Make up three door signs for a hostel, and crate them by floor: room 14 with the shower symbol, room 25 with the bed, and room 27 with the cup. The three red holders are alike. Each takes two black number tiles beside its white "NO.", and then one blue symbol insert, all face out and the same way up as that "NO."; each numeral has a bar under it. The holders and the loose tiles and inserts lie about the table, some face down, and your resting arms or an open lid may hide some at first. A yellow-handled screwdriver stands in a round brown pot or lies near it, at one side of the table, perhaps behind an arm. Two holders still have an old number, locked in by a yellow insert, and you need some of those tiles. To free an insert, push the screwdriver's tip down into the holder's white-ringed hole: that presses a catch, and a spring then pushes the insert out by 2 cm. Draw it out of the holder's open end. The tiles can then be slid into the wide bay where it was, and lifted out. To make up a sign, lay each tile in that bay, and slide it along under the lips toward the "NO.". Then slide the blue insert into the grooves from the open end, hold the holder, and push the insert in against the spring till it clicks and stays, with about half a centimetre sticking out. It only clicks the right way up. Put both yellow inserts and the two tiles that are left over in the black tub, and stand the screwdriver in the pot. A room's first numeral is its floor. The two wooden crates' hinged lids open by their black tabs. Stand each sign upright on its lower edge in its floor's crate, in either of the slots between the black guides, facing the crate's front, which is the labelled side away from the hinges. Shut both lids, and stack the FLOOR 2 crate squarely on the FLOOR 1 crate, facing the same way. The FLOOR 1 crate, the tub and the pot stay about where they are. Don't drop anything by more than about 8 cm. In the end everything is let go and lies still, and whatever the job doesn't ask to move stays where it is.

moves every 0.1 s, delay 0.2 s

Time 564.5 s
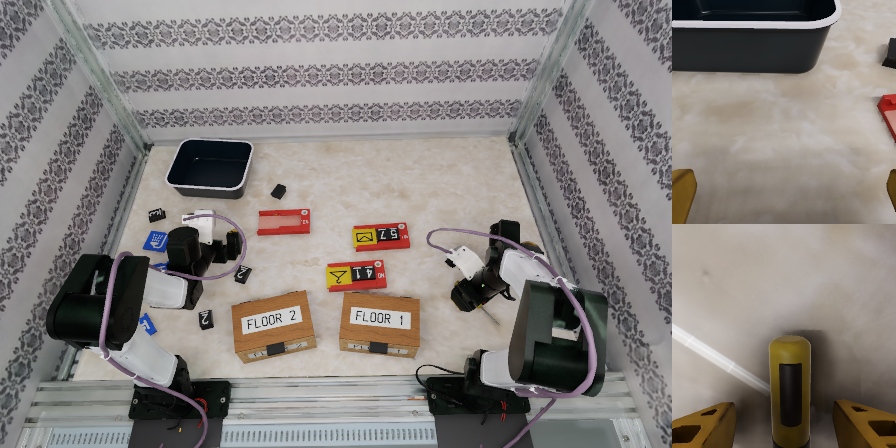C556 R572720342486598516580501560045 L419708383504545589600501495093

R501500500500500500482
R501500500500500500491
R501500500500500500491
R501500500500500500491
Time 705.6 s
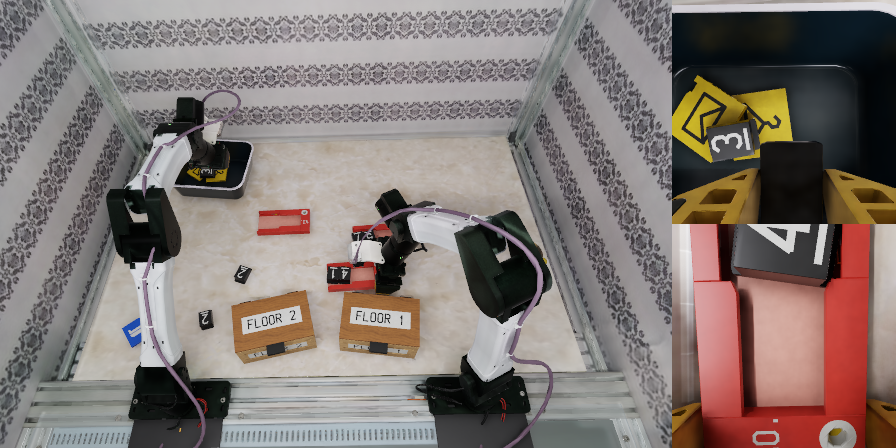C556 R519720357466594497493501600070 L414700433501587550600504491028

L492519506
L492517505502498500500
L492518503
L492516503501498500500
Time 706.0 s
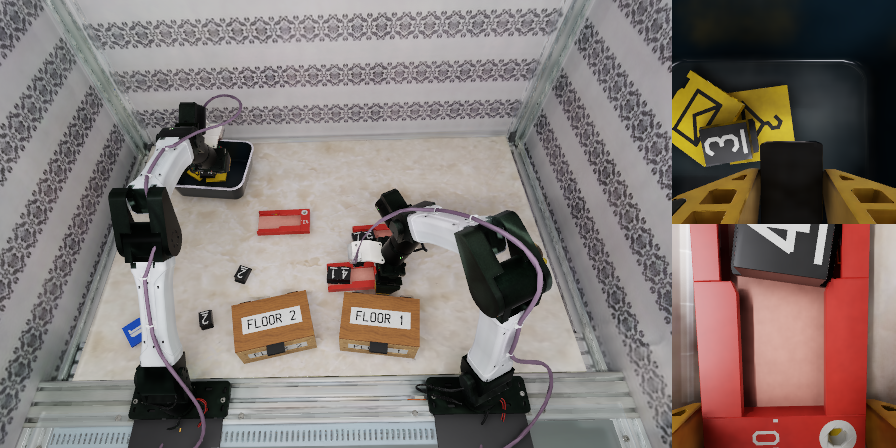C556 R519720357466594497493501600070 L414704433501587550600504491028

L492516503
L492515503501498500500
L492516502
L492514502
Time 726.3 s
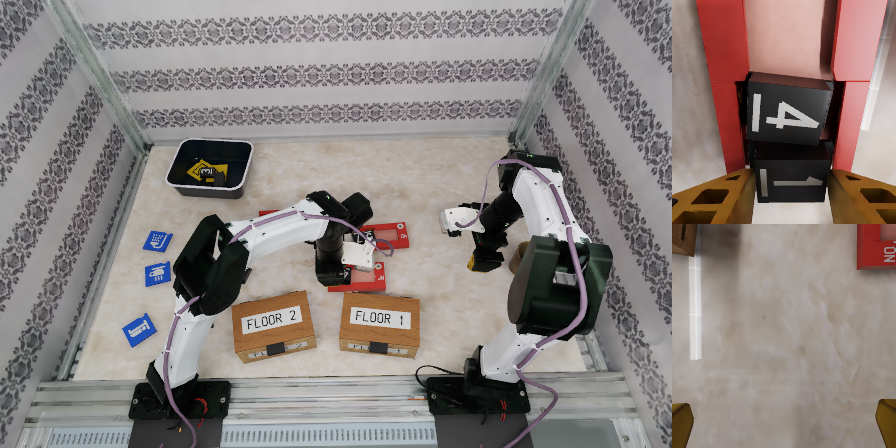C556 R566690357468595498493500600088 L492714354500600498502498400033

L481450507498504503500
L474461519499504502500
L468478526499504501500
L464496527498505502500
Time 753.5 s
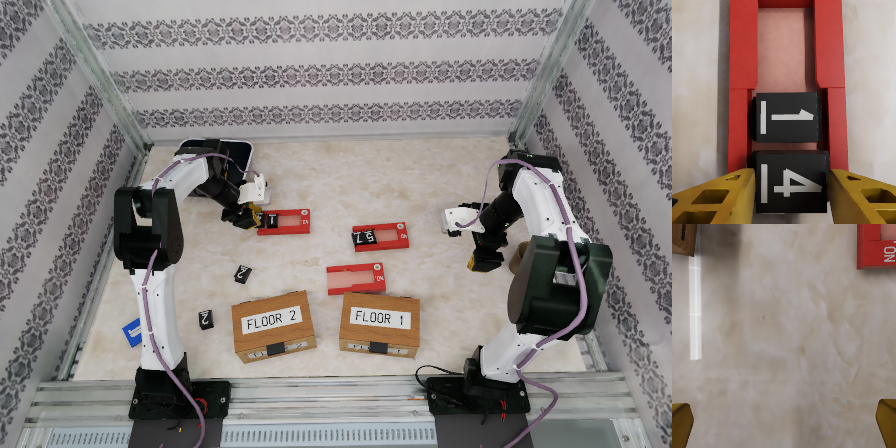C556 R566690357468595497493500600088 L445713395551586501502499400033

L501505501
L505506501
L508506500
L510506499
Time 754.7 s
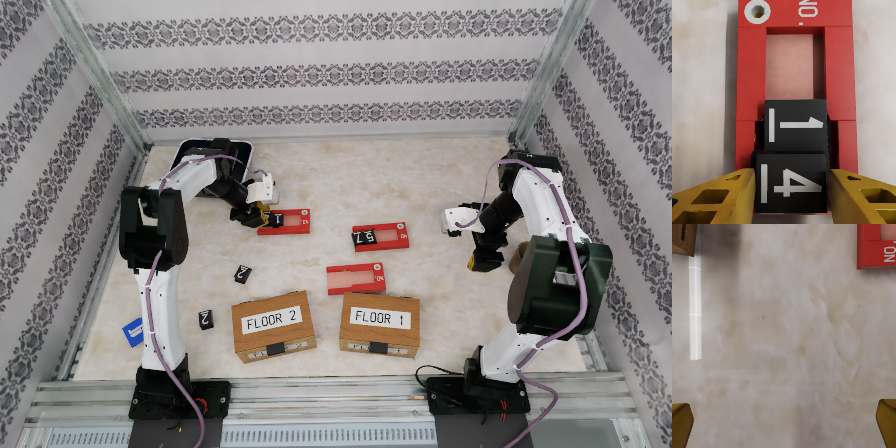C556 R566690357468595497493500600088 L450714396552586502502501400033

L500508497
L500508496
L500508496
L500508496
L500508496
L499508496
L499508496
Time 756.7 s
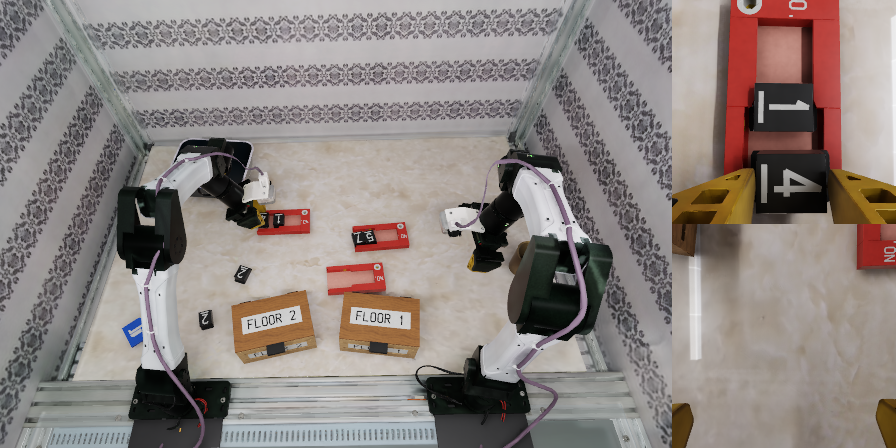C556 R566690357468595497493500600088 L447712395552585499504497400033

L491484503503502501500
L492485503503501501500
L492485503503501501500
L492485503503501501500
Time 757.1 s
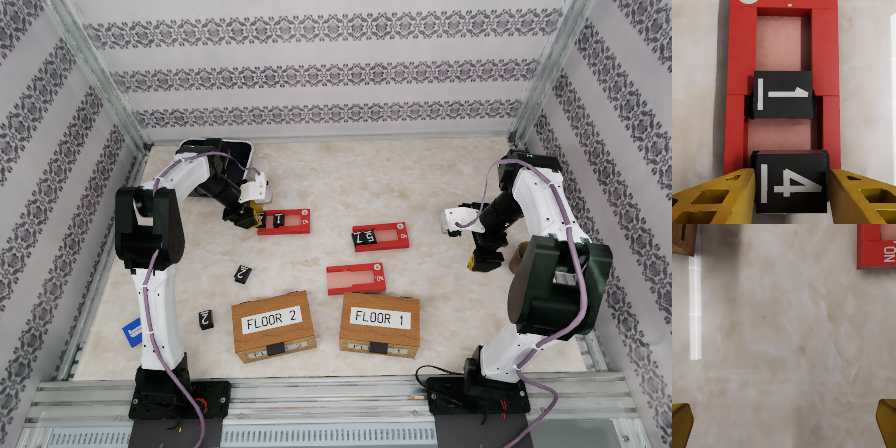C556 R566690357468595497493500600088 L446712395552585499503497400033

L493486503503501501500
L494489503
L497492501
L499494500
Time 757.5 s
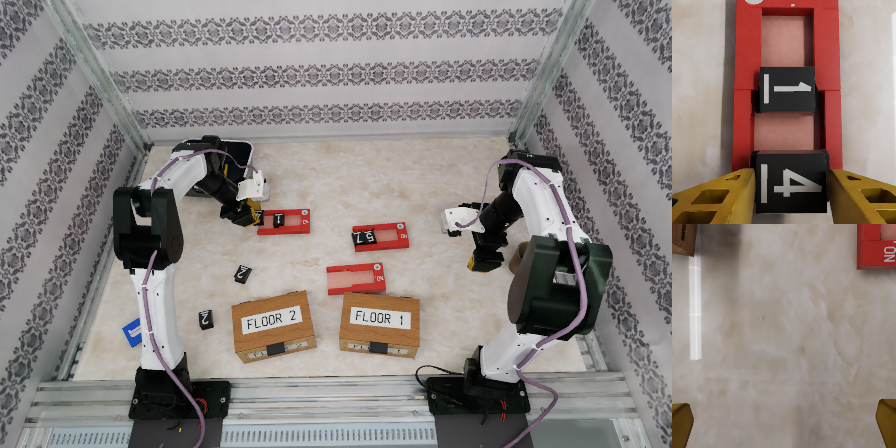C556 R566690357468595497493500600088 L444710395552585500503498400033

L499495500
L499495501
L499495501
L500495501
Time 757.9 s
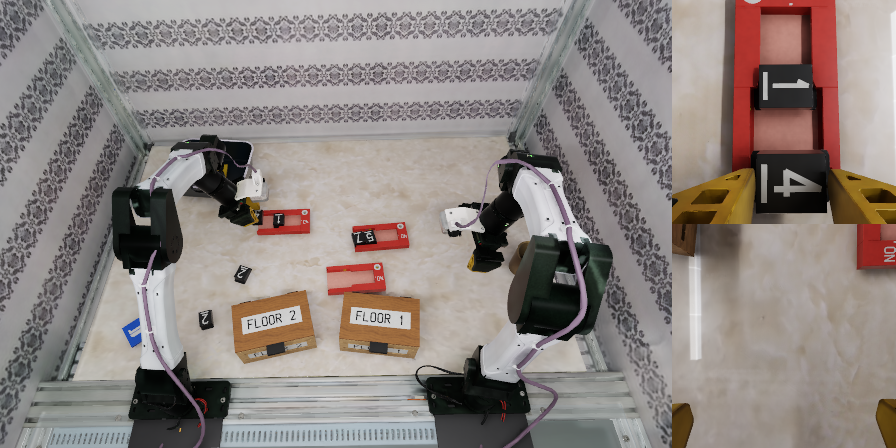C556 R566690357468595497493500600088 L444710395552586499502498400033

L500495501
L500496501
hold
hold
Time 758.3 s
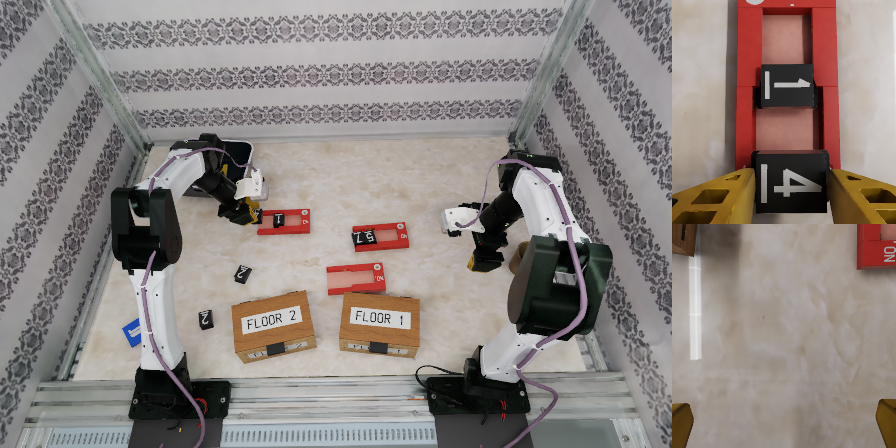C556 R566690357468595497493500600088 L444709395551586500502499400033

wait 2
L508499500
L514498500
L516497500500501500500
L517501501
L516504501
L512507501
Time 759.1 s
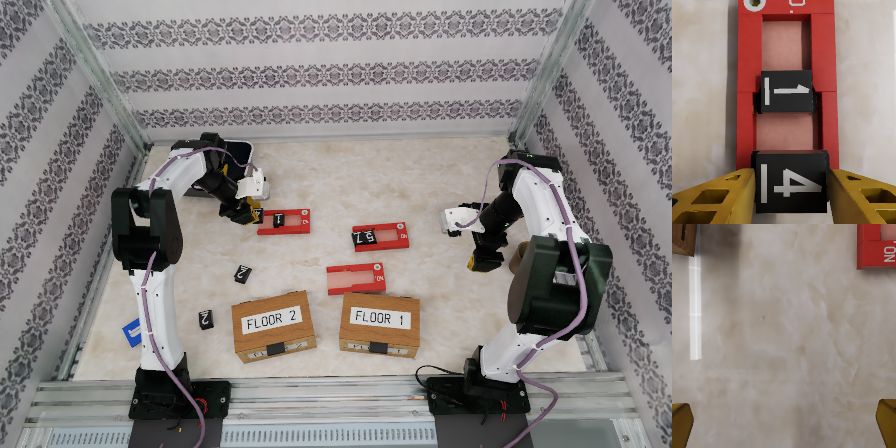C556 R566690357468595497493500600088 L445708395551586500501500400033

L508507502
L506510503
L506513502
L506516501
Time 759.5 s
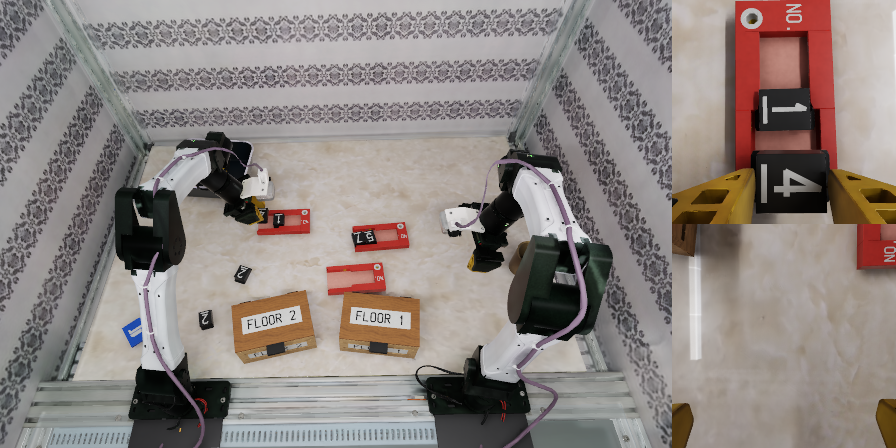C556 R566690357468595497493500600088 L448708395551586500501500400033

L505518500
L505518499
L505516498
L505515498
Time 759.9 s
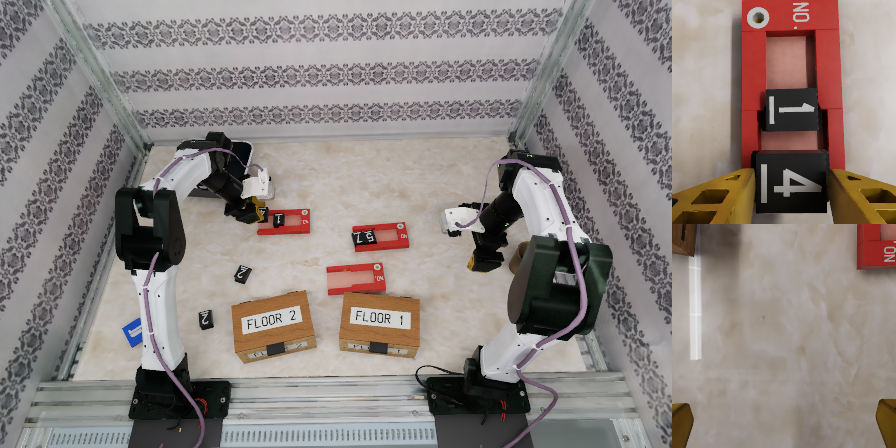C556 R566690357468595497493500600088 L448709396551586502501501400033

L505516497
L505515497
L505515497
L504513497
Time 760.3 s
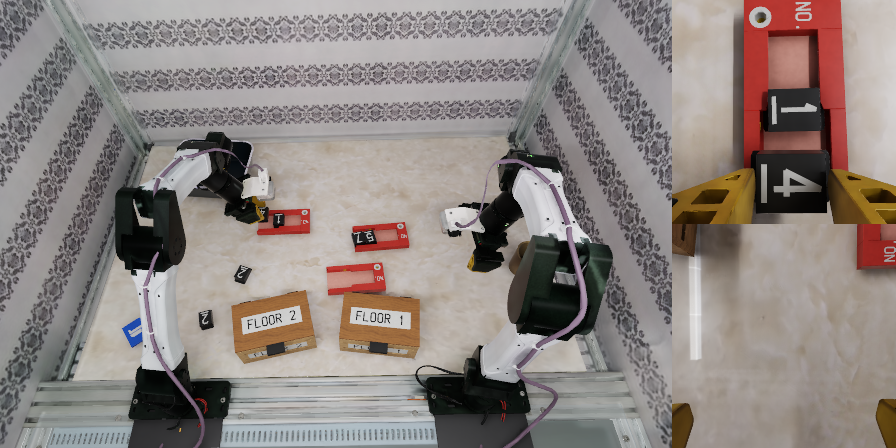C556 R566690357468595497493500600088 L448709396551586502501502400033

L503511499
L501509499
L500508500
L500507499
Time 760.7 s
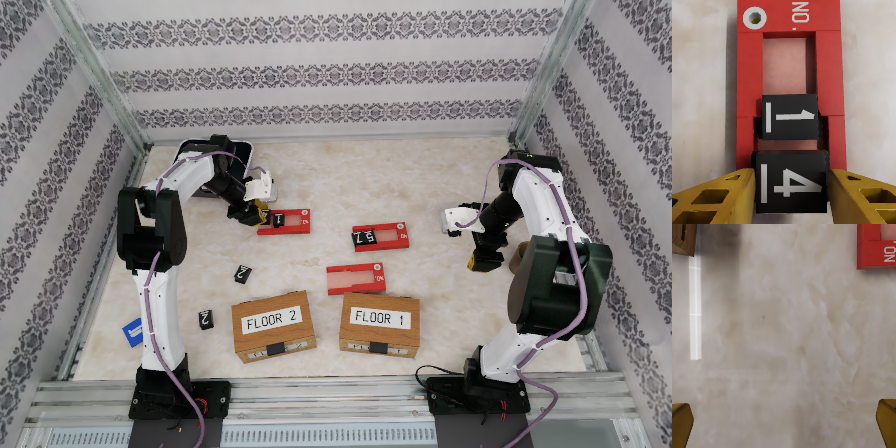C556 R566690357468595497493500600088 L449711396551586502502501400033

L500506498
L500504499
hold
hold
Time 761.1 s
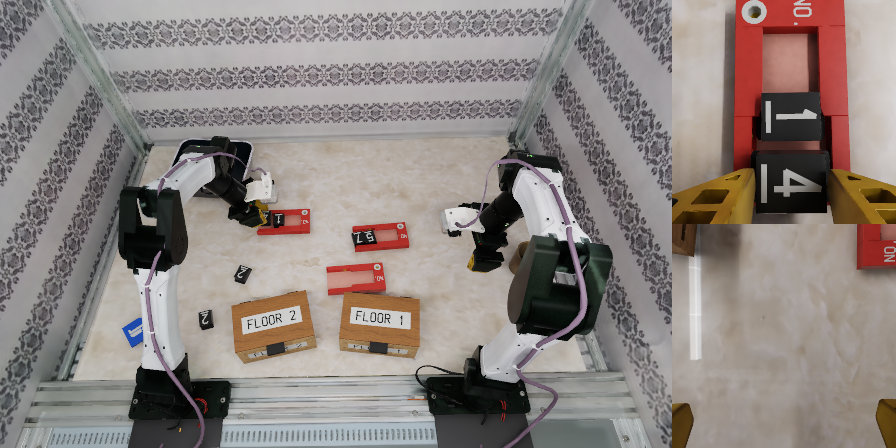C556 R566690357468595497493500600088 L449712396551586501502500400033

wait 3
L502502499
L503505500
L504507500
L505508500
L506508500
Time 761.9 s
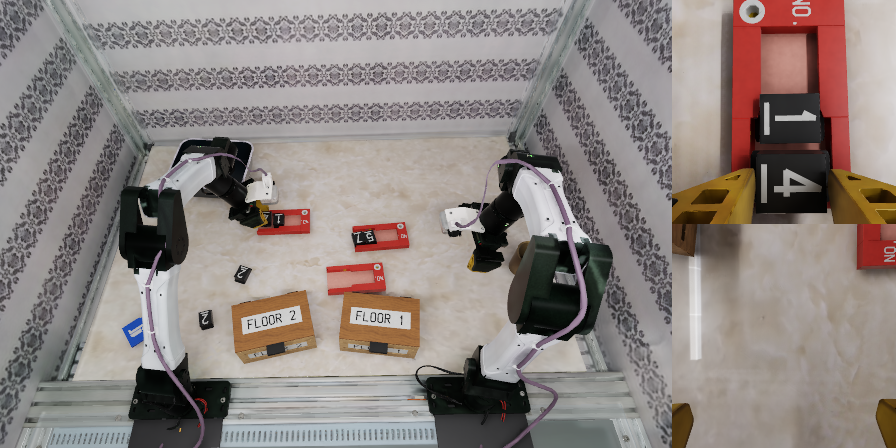C556 R566690357468595497493500600088 L450713396551586501501500400033

L506506500
L504504501
L502503501
L500502501
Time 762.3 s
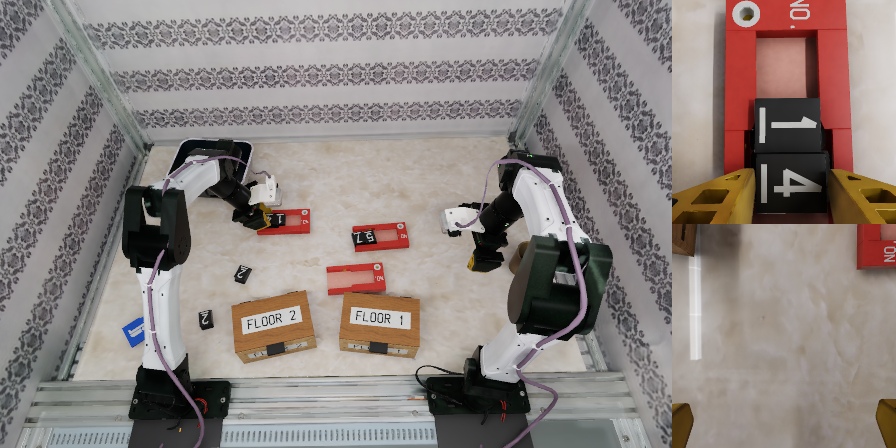C556 R566690357468595497493500600088 L452715395551586500501499400033

L499502501
hold
hold
hold
hold
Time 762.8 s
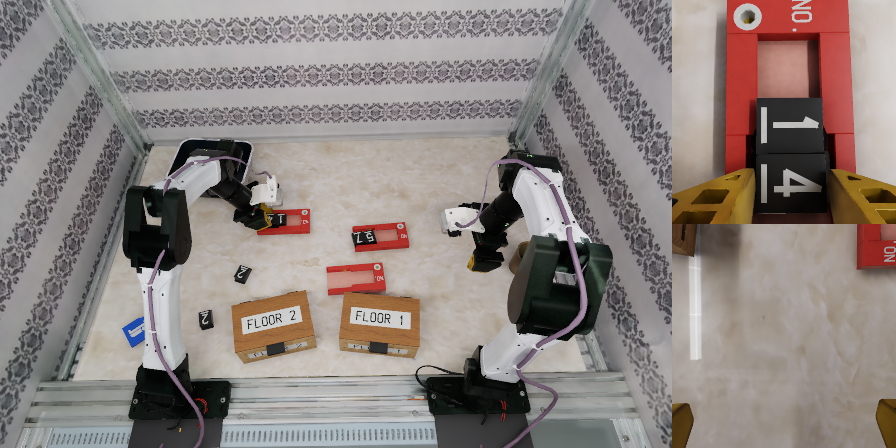C556 R566690357468595497493500600088 L452715396551586500501500400033

hold
hold
hold
L500500500500499500514
L500500500500499500513
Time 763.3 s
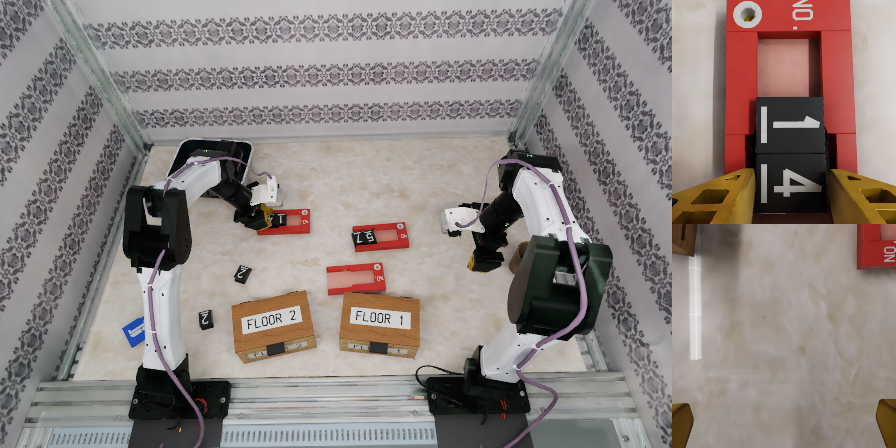C556 R566690357468595497493500600088 L452716396551586501501500400033

L500499500500500500509
hold
hold
hold
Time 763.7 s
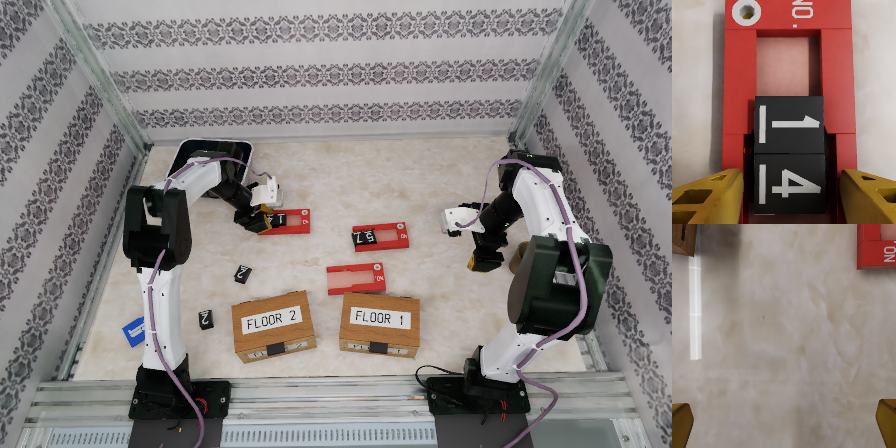C556 R566690357468595497493500600088 L452716396551586500502499400045

L498490494498500501500
L496481488495501502500
L492462484497505506500
L489444483500508509500
L482443477506512511517
L477447468509514511517
L476457463509514511509
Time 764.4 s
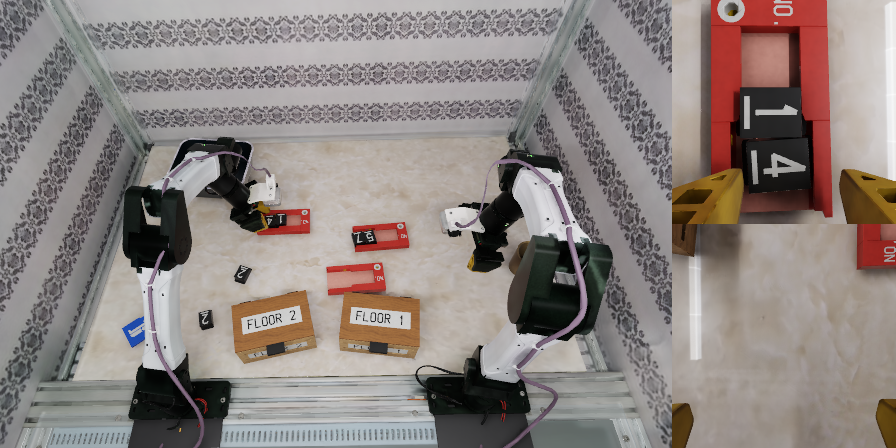C556 R566690357468595497493500600088 L449709393545589496499496400053

L475471458505514511500
L474482457503514511500
L472486453502514511500
L479485465502511508500
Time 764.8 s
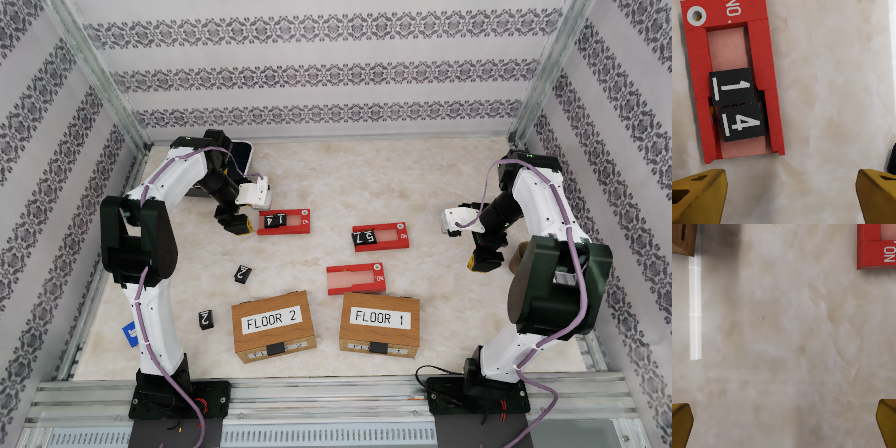C556 R566690357468595497493500600088 L443701382536593497487502401062

L479482467504511508500
L476482466505512509500
L475485462505511509500
L481494469505510508500
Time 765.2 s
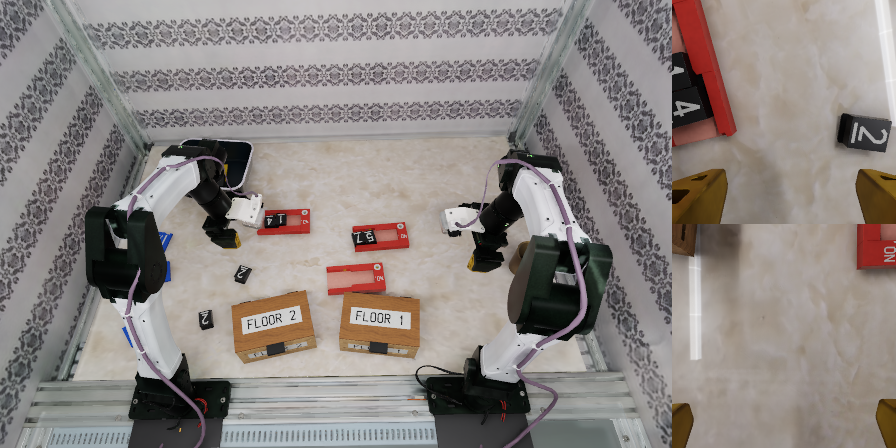C556 R566690357468595497493500600088 L439699372528596494477501403062

L489503477504509506500
L494510483503508505500
L497510489504507504500
L499503494505506503500
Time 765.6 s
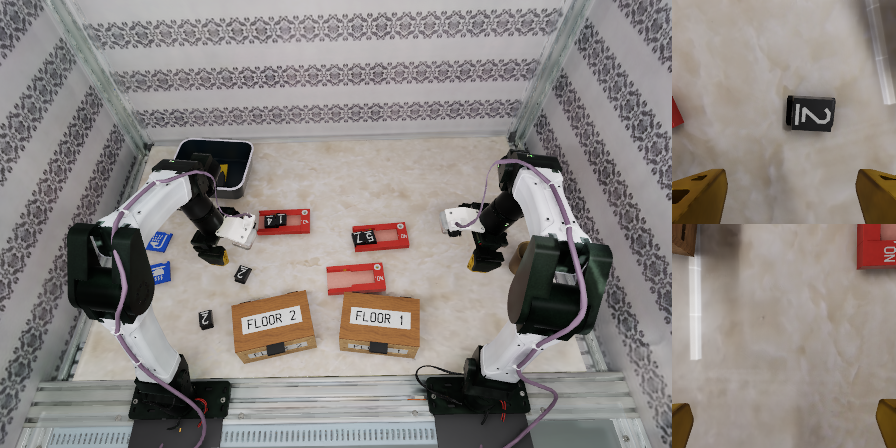C556 R566690357468595497493500600088 L435701363522597492471499404062

L501499497506505501500
L502497498505504500500
L502498497504503500500
L502498496503503500500
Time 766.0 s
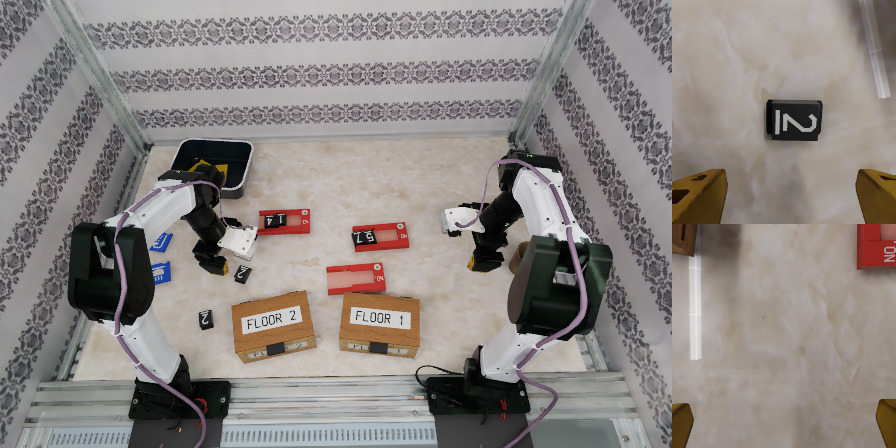C556 R566690357468595497493500600088 L434706360520598491469497405062

L502498496503503500500
L502499495502503500500
L502497496502502500500
L502495497503502500500
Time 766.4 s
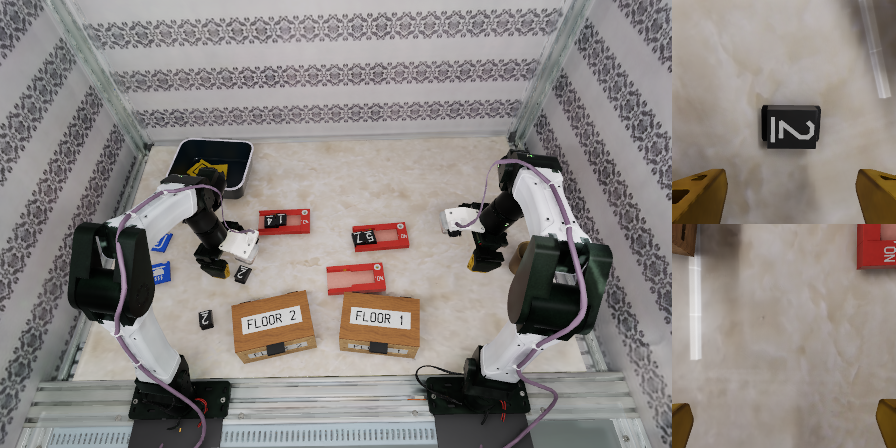C556 R566690357468595497493500600088 L435708359519598490468497405062

L501493498503502500500
L501493498503502500500
L500492498503502500500
L500492498503502500500
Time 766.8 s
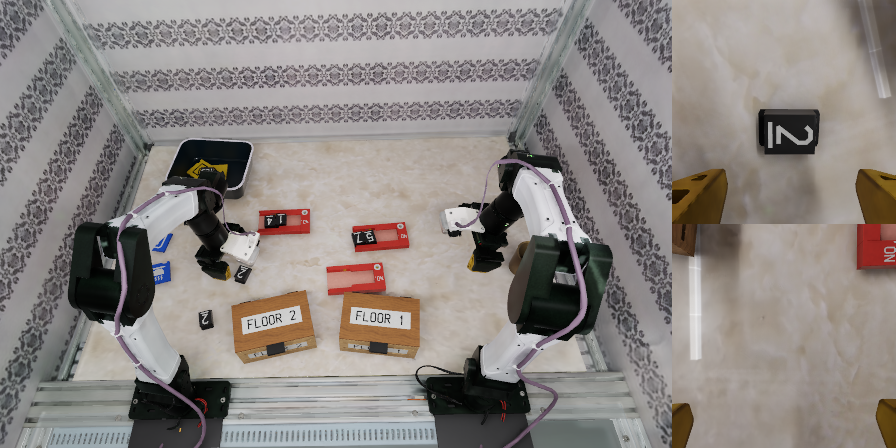C556 R566690357468595497493500600088 L435709359519598490468497405062

L500492499
L500494499
L500498499
hold
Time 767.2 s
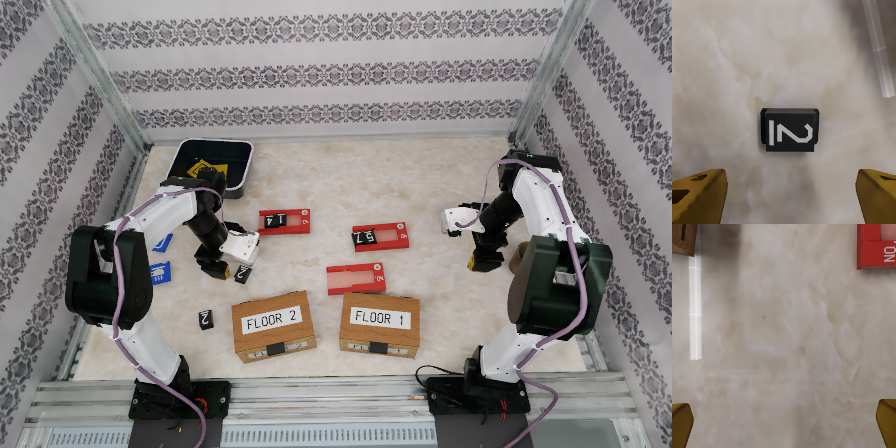C556 R566690357468595497493500600088 L435707359520598493468499405062

hold
hold
L502507503501500500500
L504513507503500499500
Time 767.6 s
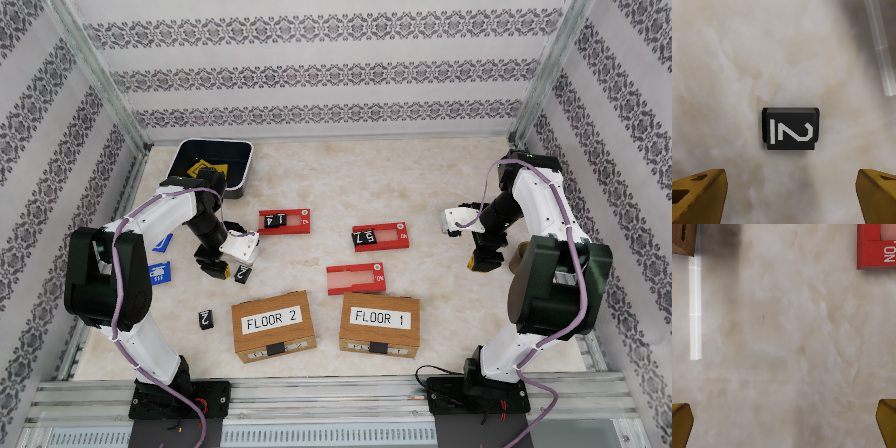C556 R566690357468595497493500600088 L435706359519598493467500406062

L505519506503500499500
L505521505
L505520504
L504518505
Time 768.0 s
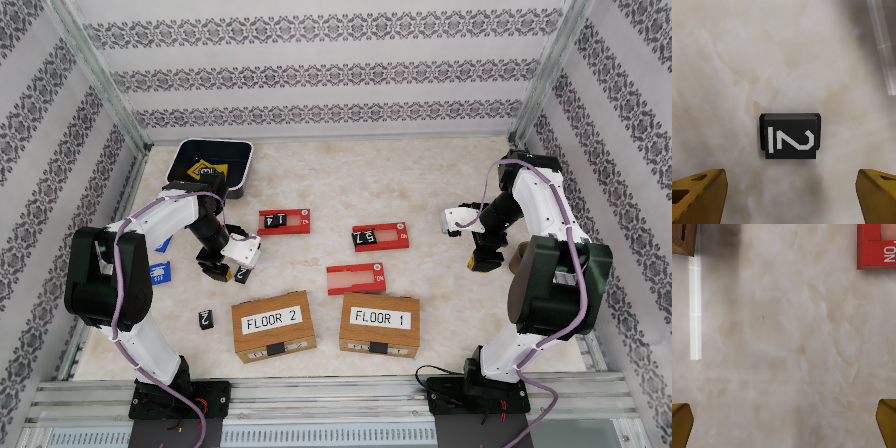C556 R566690357468595497493500600088 L436710358519598494466501406062

L503514506
L503513504499499500500
L503514502
L502516499497499500500
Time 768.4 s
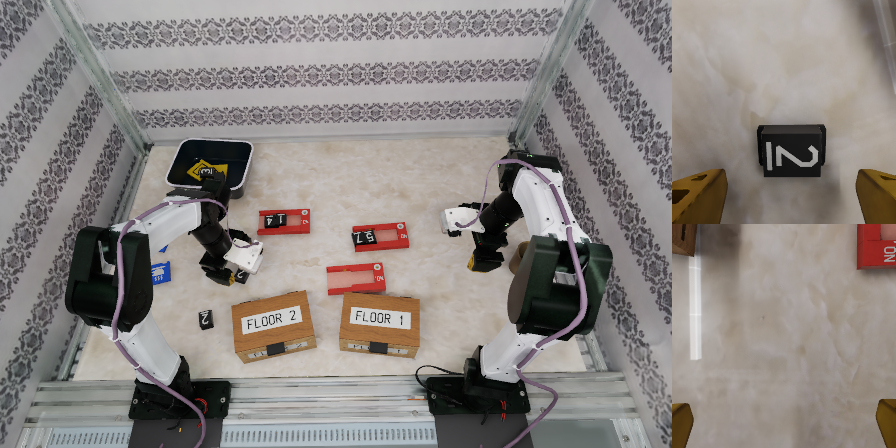C556 R566690357468595497493500600088 L437713358520598496465504407062

L501518497496498500500
L501516498496498500500
L501513500497498500500
L502511502497498500500
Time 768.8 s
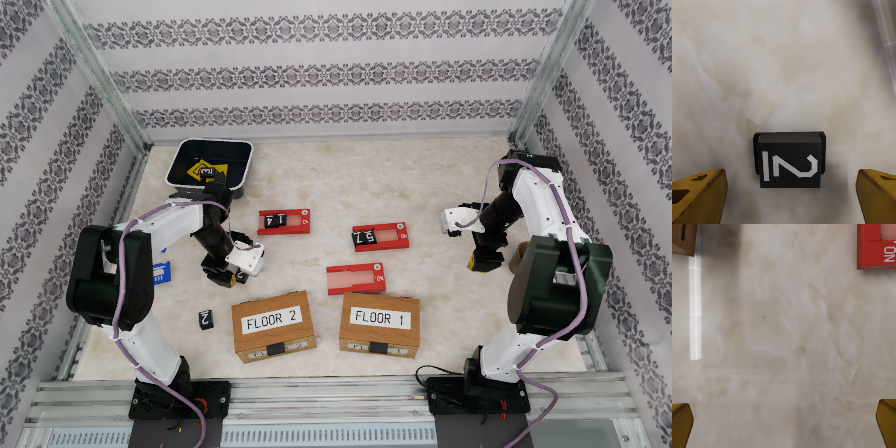C556 R566690357468595497493500600088 L437715357519598495464502407062

L502510501497498500500
L501510501497498500500
L501509501498498500500
L501506502
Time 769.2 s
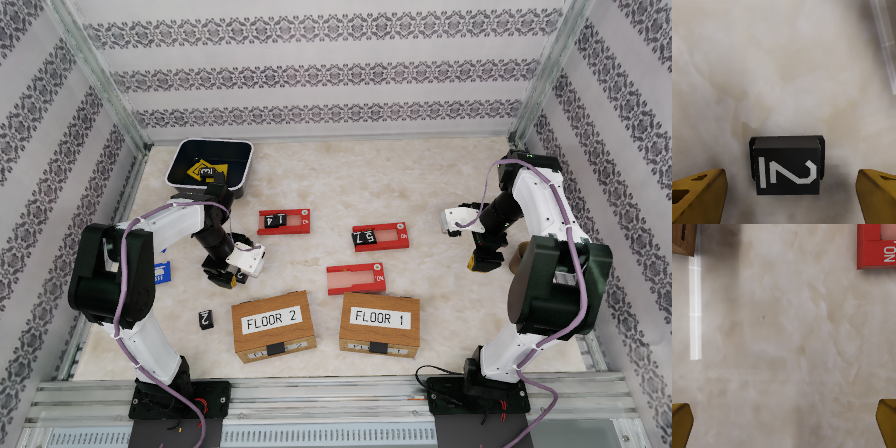C556 R566690357468595497493500600088 L437716357519598494464501407062

L501503502
hold
hold
hold
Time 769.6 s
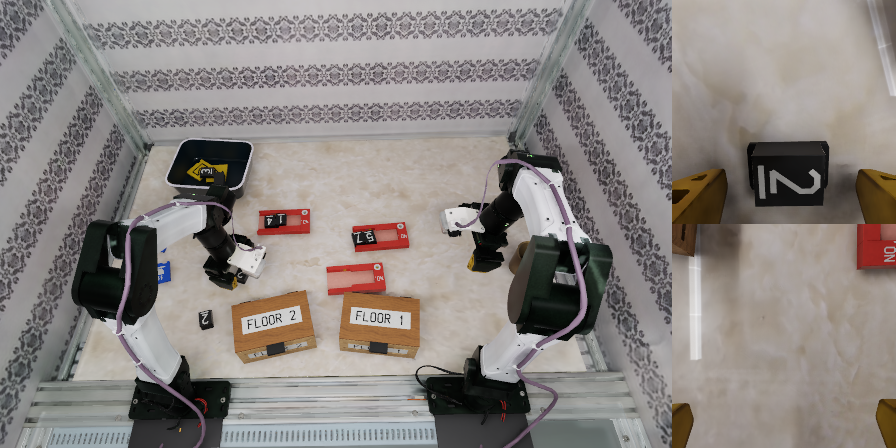C556 R566690357468595497493500600088 L437718358519598493465500406062

hold
L501500500500500499465
L501500500500500499465
L501500500500500499481
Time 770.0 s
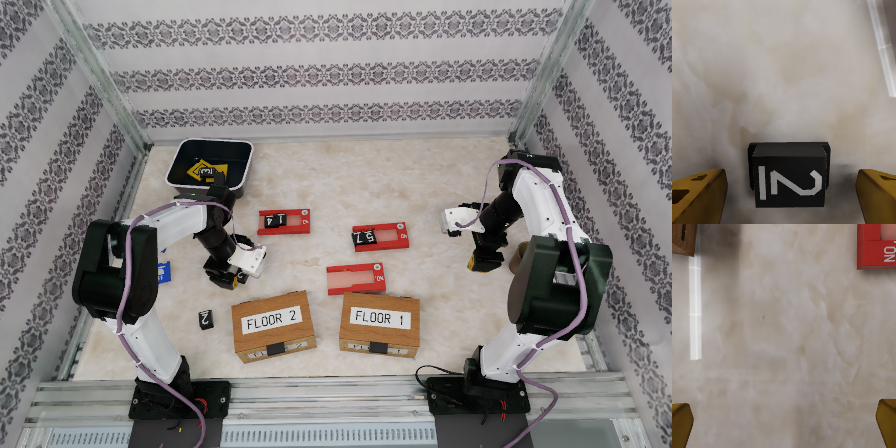C556 R566690357468595497493500600088 L437718358519598493466500406046

L501500500500500500494
L501500500500500500494
L501500500500500500494
L499489493496499500504
L497479486493499501500
L501460487493494502500
L504442493496490502500
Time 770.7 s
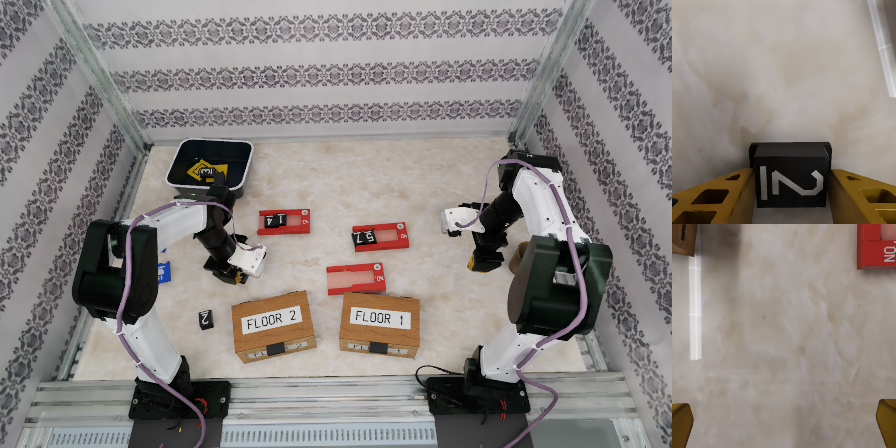C556 R566690357468595497493500600088 L437717357519598491466498406033

L519445498500487502500
L530454498502486502500
L537467496502485503500
L524478496500487503500
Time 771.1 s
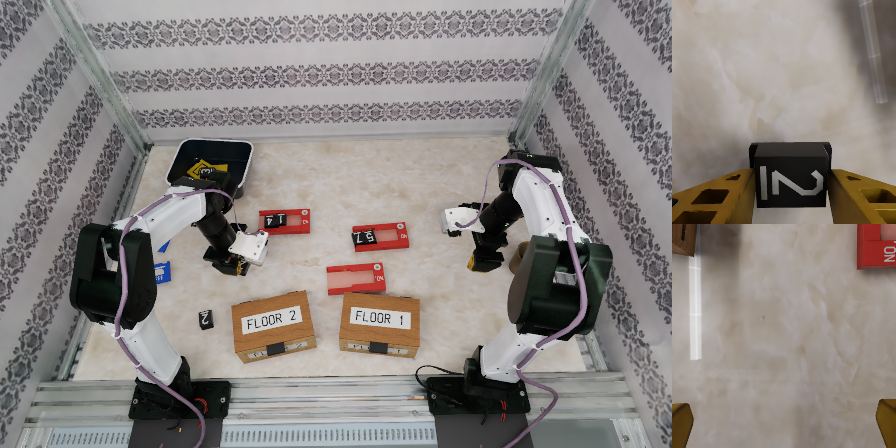C556 R566690357468595497493500600088 L443705358519598492474497403033

L523482499501487502500
L526485500502487502500
L534486500503488503500
L528488501503491502500
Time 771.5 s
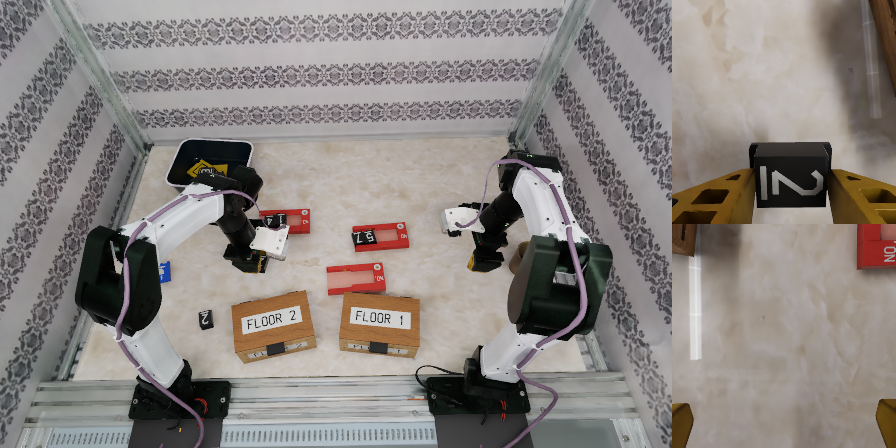C556 R566690357468595497493500600088 L452702357519598493482496402033

L528490503502490502500
L529492504502489502500
L536491505503489503500
L528491503503492502500
